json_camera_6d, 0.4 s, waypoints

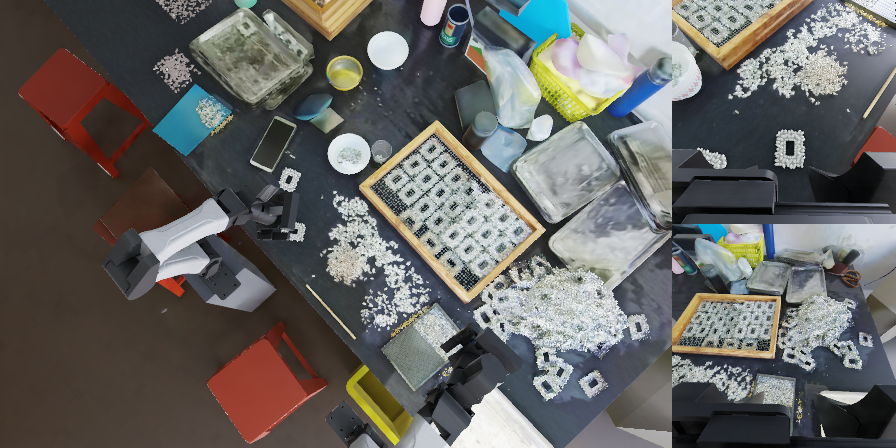R 305 281 1071, 53 -36 77, 70 69 -16, 74. L -151 -3 1312, 58 23 78, -13 97 -20, 73. Camera 1320, 0 -22 -98
{"right": {"position": [0.305, 0.281, 1.071], "rotation": [0.477, -0.626, -0.617, 0.703, 0.693, -0.159], "gripper": 0.074}, "left": {"position": [-0.151, -0.003, 1.312], "rotation": [0.804, -0.018, -0.595, -0.125, 0.972, -0.198], "gripper": 0.073}}

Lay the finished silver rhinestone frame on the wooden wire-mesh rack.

{"right": {"position": [0.305, 0.281, 1.071], "rotation": [0.477, -0.626, -0.617, 0.703, 0.693, -0.159], "gripper": 0.074}, "left": {"position": [-0.151, 0.006, 1.320], "rotation": [0.803, -0.003, -0.596, -0.164, 0.960, -0.225], "gripper": 0.073}}
